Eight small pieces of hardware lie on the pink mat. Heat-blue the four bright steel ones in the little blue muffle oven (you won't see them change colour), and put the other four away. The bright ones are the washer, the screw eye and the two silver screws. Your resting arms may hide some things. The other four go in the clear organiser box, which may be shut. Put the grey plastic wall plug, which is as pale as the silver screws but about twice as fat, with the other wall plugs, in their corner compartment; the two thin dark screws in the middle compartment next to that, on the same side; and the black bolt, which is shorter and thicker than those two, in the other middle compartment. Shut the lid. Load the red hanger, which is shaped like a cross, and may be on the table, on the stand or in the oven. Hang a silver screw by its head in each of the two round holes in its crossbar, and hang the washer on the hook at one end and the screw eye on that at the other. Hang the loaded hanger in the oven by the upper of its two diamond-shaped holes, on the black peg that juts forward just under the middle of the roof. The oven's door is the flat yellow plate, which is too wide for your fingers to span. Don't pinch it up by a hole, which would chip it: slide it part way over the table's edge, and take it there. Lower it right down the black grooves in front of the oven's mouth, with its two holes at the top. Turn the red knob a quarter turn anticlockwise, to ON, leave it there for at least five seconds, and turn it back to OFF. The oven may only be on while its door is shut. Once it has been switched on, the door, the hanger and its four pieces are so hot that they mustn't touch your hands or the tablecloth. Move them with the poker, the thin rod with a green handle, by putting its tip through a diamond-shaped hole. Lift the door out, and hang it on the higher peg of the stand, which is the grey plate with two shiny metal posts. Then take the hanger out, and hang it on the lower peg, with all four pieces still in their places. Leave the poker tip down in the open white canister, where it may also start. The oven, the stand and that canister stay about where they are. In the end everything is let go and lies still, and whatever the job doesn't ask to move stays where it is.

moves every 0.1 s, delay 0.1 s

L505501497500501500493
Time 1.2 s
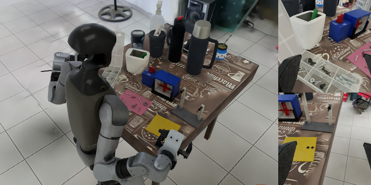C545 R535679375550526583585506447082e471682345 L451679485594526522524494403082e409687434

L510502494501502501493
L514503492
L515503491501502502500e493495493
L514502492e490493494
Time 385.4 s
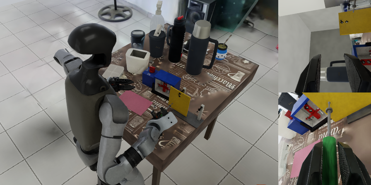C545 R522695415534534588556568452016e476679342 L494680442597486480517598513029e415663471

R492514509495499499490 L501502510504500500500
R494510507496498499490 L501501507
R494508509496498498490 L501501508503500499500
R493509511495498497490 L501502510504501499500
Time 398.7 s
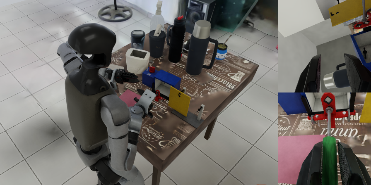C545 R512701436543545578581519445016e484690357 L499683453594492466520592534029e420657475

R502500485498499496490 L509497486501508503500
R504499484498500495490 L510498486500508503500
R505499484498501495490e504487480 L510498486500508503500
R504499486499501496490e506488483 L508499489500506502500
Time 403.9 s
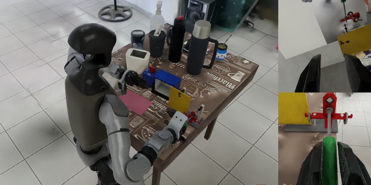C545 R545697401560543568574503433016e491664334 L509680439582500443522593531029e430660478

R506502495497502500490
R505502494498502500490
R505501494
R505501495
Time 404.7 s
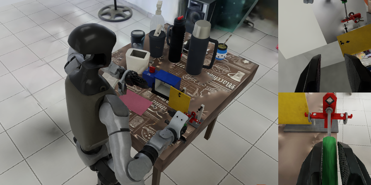C545 R545698401560544567574503432016e492664334 L509680439582500443522593531029e430660478

R505500495
R506500494498501498490
R506500494498502498490
R506500494498502498490
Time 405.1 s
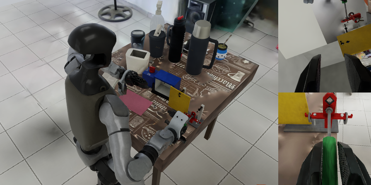C545 R545698401560544567574503433016e492664334 L509680439582500443522593531029e430660478

R506499494498502498490
R505499495498502498490
R505499495498502498490
R505499495
R505500495
R505500495
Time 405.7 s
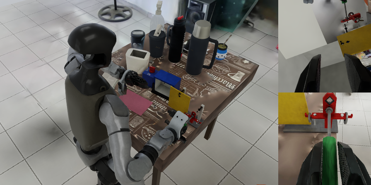C545 R545698401560543567573503432016e492664334 L509680439582500443522593531029e430660478

R505500495
R505500495
R505500495
R505500495
R504499496
R502500497
R501500498
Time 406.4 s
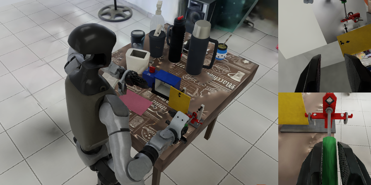C545 R546698401561543566573502432016e492664334 L509680439582500443522593531029e430660478

R501500498
R501500498
R502500500
R503500502
R503500504
R502502504
R502502504
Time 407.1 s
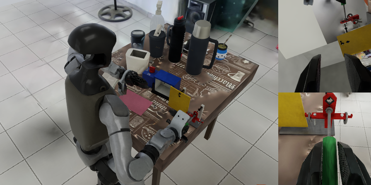C545 R547697402562543566573501431016e493665335 L509680439582500443522593531029e430660478

R502502503
R501502502
R501502500
hold
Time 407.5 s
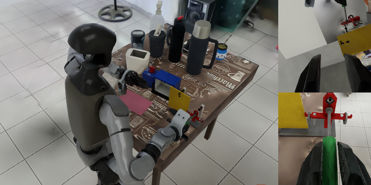C545 R548697403562543566573501431016e494665335 L509680439582500443522593531029e430660478

hold
hold
hold
R500501501
R501501503
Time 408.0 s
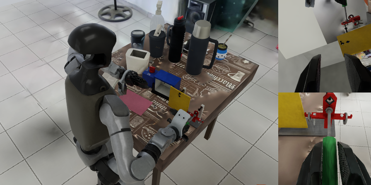C545 R548698403562543566573501431016e495665336 L509680439582500443522593531029e430660478

R502500504
R502501503
R502501502
R503501502
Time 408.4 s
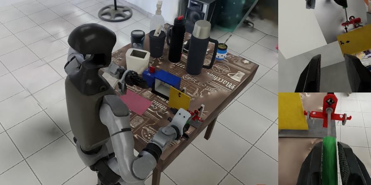C545 R549698404561543566573501431016e496666336 L509680439582500443522593531029e430660478

R503501503
R504501504
R503501504
R503501504
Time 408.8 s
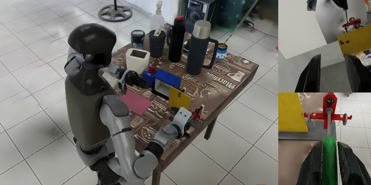C545 R550698405561543566573501432016e497667337 L509680439582500443522593531029e430660478

R502503502
R502504501
R501506500
R500505501
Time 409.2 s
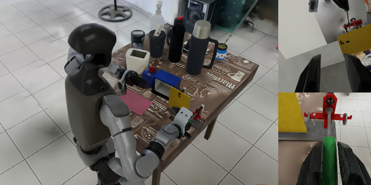C545 R551699406561544565573501431016e498667338 L509680439582500443522593531029e430660478

R500503501
hold
hold
hold
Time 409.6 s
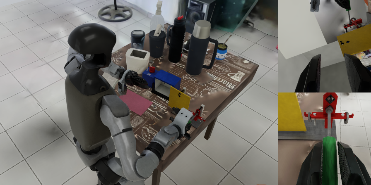C545 R551700406562544565573501431016e498668338 L509680439582500443522593531029e430660478

hold
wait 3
R500501499
R500501498
R498501497
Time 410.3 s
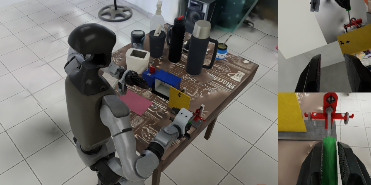C545 R551700406562544566573501431016e498668338 L509680439582500443522593531029e430660478

R497502496
R497501496
R497499497
R497499497
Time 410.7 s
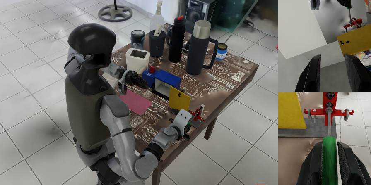C545 R550701405561544565573501431016e497668338 L509680439582500443522593531029e430660478

R497498497
R497498497
R497498496
R497498496
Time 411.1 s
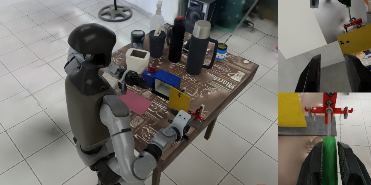C545 R549701404561544565572501431016e495667337 L509680439582500443522593531029e430660478

R496498494
R494498493
R495498494
R496497495
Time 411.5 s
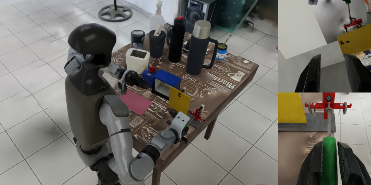C545 R547701402562544565572501431016e494666336 L509680439582500443522593531029e430660478

R496498495
R495499495
R495498496
R496498495
